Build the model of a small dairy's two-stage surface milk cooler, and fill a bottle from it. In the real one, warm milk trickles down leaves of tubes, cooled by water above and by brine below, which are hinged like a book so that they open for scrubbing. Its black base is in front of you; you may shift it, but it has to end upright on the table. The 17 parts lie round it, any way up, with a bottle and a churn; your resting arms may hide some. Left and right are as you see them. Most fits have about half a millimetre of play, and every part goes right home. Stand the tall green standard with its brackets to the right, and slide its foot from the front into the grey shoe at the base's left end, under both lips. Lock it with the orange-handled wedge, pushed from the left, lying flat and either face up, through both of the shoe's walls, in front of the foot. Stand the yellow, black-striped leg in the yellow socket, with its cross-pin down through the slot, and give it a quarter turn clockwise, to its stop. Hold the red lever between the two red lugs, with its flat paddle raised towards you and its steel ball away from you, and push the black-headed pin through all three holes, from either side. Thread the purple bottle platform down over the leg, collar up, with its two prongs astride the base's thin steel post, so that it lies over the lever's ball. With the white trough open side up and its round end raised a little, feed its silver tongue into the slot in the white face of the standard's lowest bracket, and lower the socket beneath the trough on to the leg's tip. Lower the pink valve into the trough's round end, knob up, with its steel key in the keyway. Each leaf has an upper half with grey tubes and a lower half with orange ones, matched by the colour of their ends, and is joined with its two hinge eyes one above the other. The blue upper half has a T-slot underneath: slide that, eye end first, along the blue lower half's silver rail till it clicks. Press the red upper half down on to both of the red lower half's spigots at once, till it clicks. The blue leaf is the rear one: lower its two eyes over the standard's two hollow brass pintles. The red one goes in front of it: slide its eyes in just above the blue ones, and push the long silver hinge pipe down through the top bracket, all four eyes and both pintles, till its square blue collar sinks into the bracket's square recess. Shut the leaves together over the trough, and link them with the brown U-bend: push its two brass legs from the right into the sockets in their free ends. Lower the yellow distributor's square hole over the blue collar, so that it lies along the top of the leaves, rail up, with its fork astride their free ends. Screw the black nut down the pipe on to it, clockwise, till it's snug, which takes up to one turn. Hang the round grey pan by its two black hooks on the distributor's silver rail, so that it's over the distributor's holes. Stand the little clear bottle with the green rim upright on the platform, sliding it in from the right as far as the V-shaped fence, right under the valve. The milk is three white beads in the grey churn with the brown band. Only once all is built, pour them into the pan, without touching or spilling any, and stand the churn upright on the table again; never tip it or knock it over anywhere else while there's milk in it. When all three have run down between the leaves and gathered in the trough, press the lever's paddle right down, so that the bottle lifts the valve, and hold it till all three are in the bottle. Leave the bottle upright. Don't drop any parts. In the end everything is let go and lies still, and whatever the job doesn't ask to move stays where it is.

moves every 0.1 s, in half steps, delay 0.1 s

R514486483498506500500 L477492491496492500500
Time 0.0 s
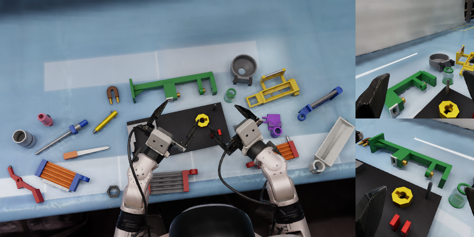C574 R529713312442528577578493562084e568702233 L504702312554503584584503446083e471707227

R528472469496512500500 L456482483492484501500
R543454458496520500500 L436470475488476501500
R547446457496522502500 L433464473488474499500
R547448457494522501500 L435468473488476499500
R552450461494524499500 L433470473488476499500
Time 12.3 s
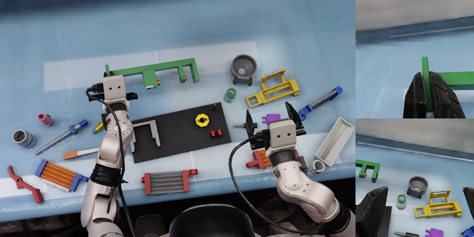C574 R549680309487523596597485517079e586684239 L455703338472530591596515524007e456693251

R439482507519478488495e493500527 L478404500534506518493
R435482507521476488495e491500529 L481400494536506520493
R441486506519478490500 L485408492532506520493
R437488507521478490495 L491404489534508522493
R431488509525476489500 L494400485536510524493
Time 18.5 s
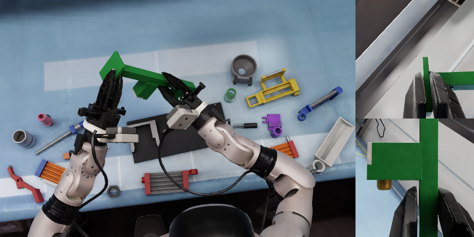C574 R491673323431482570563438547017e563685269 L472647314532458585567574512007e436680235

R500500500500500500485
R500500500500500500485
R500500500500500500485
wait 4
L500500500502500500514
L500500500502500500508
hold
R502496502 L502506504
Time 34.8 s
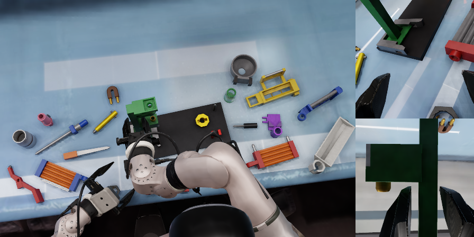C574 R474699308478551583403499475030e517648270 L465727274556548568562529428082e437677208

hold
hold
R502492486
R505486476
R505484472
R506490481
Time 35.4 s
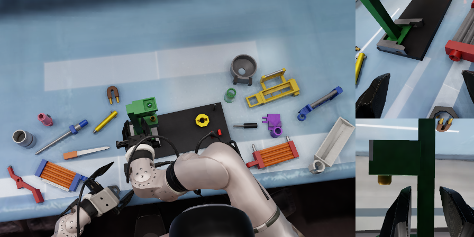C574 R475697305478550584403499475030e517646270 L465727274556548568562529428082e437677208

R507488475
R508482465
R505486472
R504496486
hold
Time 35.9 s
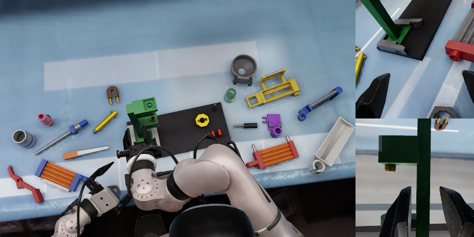C574 R476694300478550584403499475030e517643269 L465727274556548568562529428082e436677208

hold
hold
R517488492491502513500 L500478500
R532478485483500526500 L500456500
R541472476476500536500 L502440504
R538474468474496537500 L503438508
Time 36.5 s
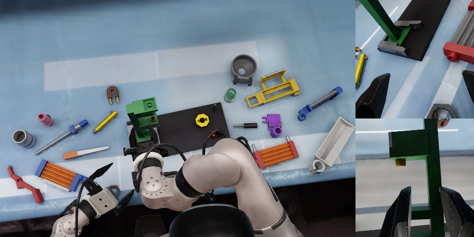C574 R481691300475552582403488478030e522640271 L465724273555550566561529427082e435673207

R538474468472496539500 L503458508
R536472468472496539500 L501476508
R536472468474496539508 L499490508
R534472467476494540508 L500496504
R537474470476494540511 L500496502
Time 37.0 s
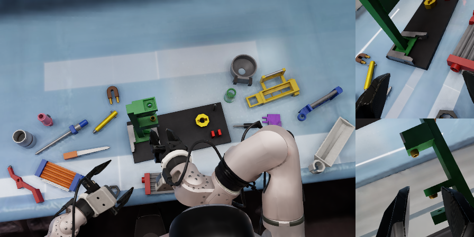C574 R491684296460558571411456486035e541640277 L465718274556549567562530427082e434667207

R537474472476494540507 L500496502
R537476472476492540510 L500496502
R533474471478490540507 L500498502
R534456486489488541510
R534434498501490544507
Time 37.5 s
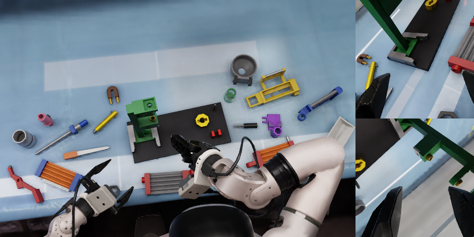C574 R503684291445562556428431505051e569659274 L465717274555548568562530428082e434667207

R544444503497492544510e587550403
R544454501493492546507
R550464505489494545510
R544468503487492549507
R547470509487492549511
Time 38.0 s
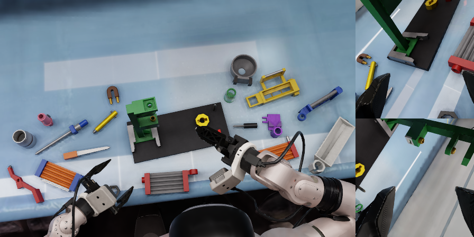C574 R516680293429548551452413515066e588671252 L465717274555548568562530428082e434667208

R551472512489494549508
R557476514487494547511
R561480515487496547507
R563486515485496547506
R563490515483496546500
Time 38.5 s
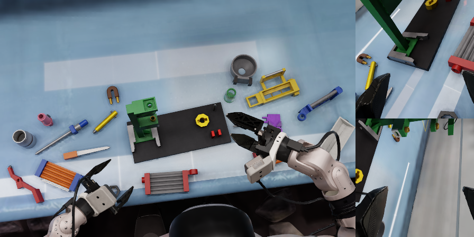C574 R530678298416528547483405527081e590675239 L465717274555548568562530428082e434667208

R540490506488496533500
R534492504489496529500
R532494503489496529500
R536494506489498529500
R526494503493498523500
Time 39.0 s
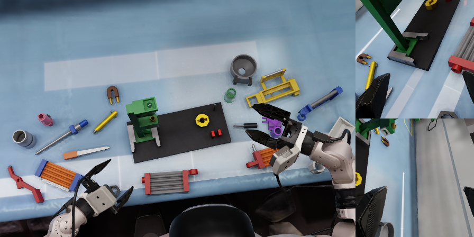C574 R540679302411514545504407536083e589678239 L465717274555548568562530428082e434667208

R520492500494498519500
R518492500496498518500
R516490500496498518500
R514490500496498516500
R514490500496498516500
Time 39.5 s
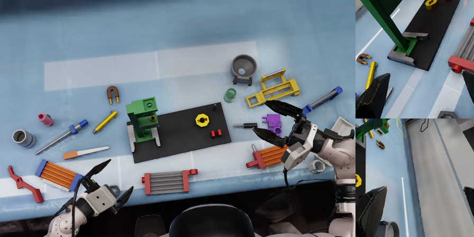C574 R545679303411507544514410541083e588680241 L465717274555548568562530428082e434667208

R514490500498498516500
R512490499498498514500
R506490497501498510500
R500490496501498508500
R499490494501498506500
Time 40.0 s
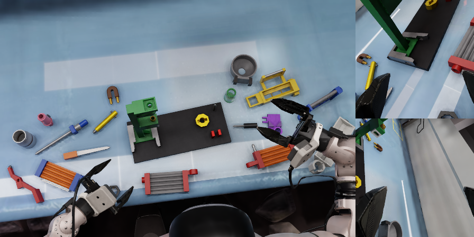C574 R548680304410503544519412544083e587681243 L465717274555548568562530428082e434667208

R498488496501498506500
R498490496501498506500
R498490496
R498492496
R498494496
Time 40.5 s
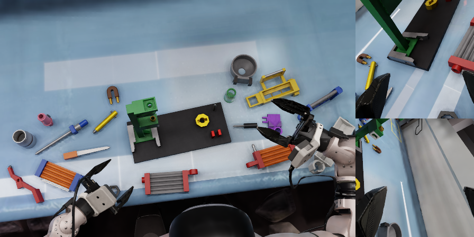C574 R548679304410501544520412544083e587681243 L465717274555548568562530428082e434667208

R498496498
hold
hold
hold
L495498506502500500500e500502500
L486490521508494505500e500506502
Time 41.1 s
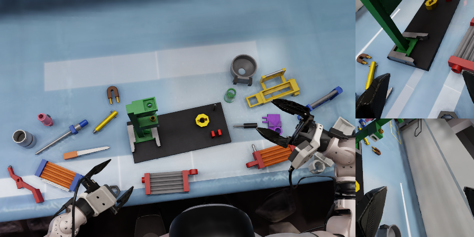C574 R548678303410500543521412543083e587681242 L465717274556548568562530428082e434667208

L467478545517488510500e502512502
L448462571529478515500e502518504
L430440591540470520500e503524508
L409418601548460523500e503528512
L386386604556452524500e504532515
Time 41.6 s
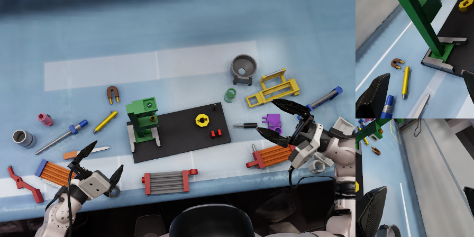C574 R548678303410500543521412543083e587681242 L457708288542537583568548444082e434671209

L366354600564442523500e504536521
L346326582570432518500e505538529
L327302552575422512500e506540535
L312288508580414503500e510540541
L299288458583408493500e511538549
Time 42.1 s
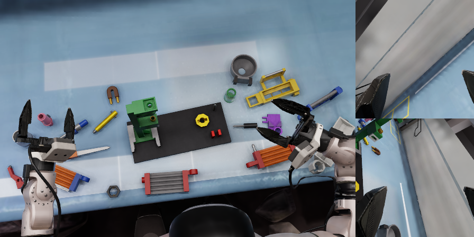C574 R548678304410500543521412543083e587681242 L427673307494490599573568511082e435679216

L293308405585404481500e512534556
L292348357584400469500e515530564
L300406319581400455500e519526568
L317474299577402438500e522520575
L345546298571410425500e526512579
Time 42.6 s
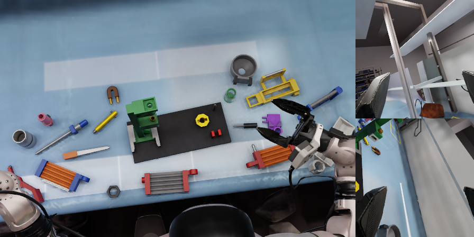C574 R548678304410500543521412543083e587681242 L384638284427449546544517588082e439687230

L379616320564420412500e529504582
L421672359555430403500e533496582
L466710410546446394500e535486582
L512728465536462389500e538478579
L555726516528478388500e540470575
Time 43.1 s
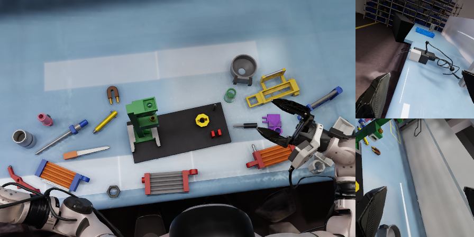C574 R548678304410500543521412543083e587681242 L363669251402513482479461589082e447686249

L592708558518492391500e543466569
L623678590511506397500e545460563
L643642608506518406500e546458557
L654604615503528416500e545454549
L655568611500536426500e542454543
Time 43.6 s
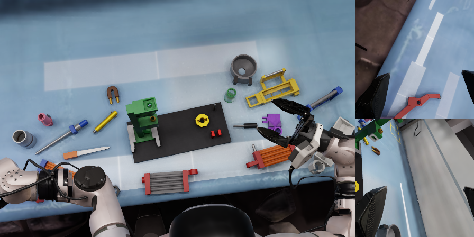C574 R548678304410500543521412543083e587681242 L388713266446583488448478583082e456678264

L646536602499542437500e538454534
L631514589497544449500e535458528
L615498573496542461500e532464522
L590488558497536474500e528468517
L564482543498530484500e523474513
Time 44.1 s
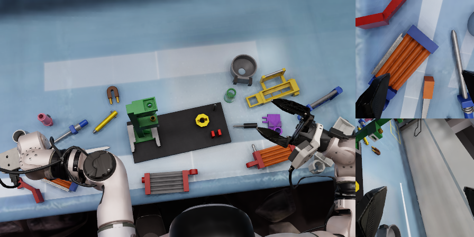C574 R548678304410500543521412543083e587681242 L419722285490599499466498594082e464670271

L535480528499522494500e513482507
L512480519498514502500e508488505
L498480514499510508500
L491478513499508510500
L489478513501506510500
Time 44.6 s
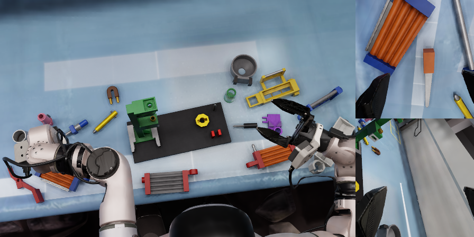C574 R548678304410500543521412543083e587681242 L428723288499600498474502597082e466668272

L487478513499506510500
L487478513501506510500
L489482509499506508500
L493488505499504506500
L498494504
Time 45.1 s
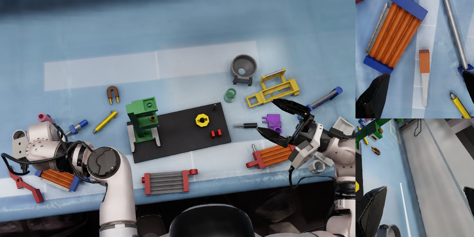C574 R548678304410500543521412543083e587681242 L426720290496600498476501597082e466667272

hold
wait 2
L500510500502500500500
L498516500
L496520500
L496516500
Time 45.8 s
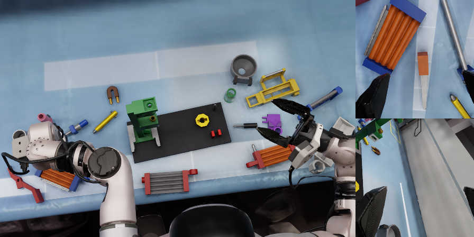C574 R548678304410500543521412543083e587681242 L426721290494600498478500597082e466668272

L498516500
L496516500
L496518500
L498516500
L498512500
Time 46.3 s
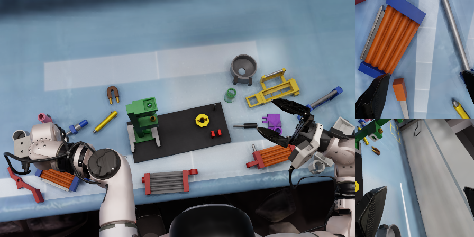C574 R548678304410500543521412543083e587681242 L426724290494600498478501598082e466670271

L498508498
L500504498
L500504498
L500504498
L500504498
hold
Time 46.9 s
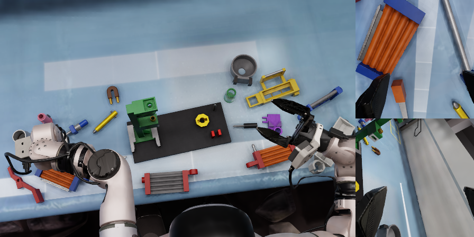C574 R548678304410500543521412543083e587681242 L426725290494600498478500598082e466670271

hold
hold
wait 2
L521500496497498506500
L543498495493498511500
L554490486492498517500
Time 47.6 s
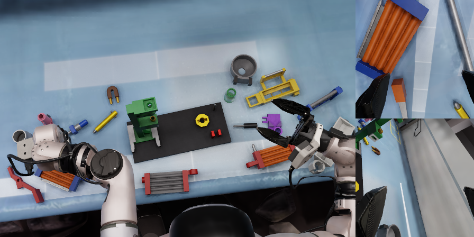C574 R548678304410500543521412543083e587681242 L429726290494600498477501597082e469671271

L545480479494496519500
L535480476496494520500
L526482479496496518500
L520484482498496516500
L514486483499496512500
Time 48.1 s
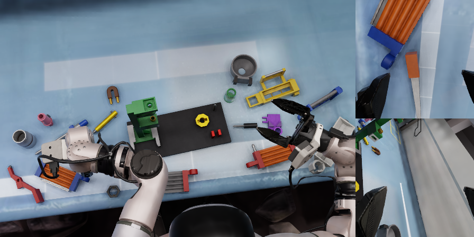C574 R548678304410500543521412543083e587681242 L440725286483598494477502597082e486673271

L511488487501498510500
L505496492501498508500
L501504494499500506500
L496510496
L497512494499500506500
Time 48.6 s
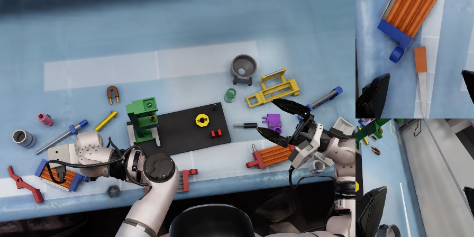C574 R548678304410500543521412543083e587681242 L442725284479598494475501597082e491674269

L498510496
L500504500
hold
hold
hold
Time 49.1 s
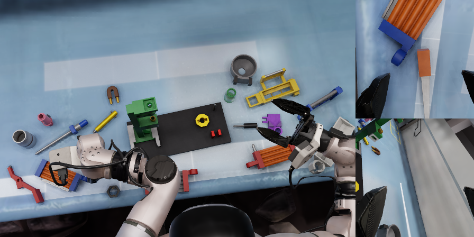C574 R548678304410500543521412543083e587681242 L442727283477597494474500597082e492675269

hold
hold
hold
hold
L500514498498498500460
